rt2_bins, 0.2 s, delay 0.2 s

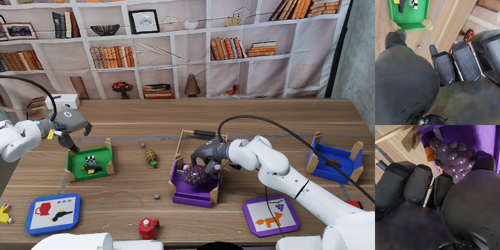R 511 -19 86, -1 1 -100, -95 -30 0, 58, tips -66 -131 233, -68 -206 232, -28 -136 138, -7 -141 132, 7 -152 120. L 546 383 228, 29 21 -93, 93 -28 23, 50, tips -70 137 222, -70 198 222, -32 148 126, -15 158 120, 5 162 111. Camera -182 47 963, 73 -2 -68, -4 -100 -1

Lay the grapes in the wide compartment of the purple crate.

0 128 128 124 128 128 128 150 128 128 128 128 128 128 128 128 128 128 128 128 128 128 128 128 128 128 128 128 128 114 128 128 128 128 128 128 128 128 128 128 128 128 128 128 128
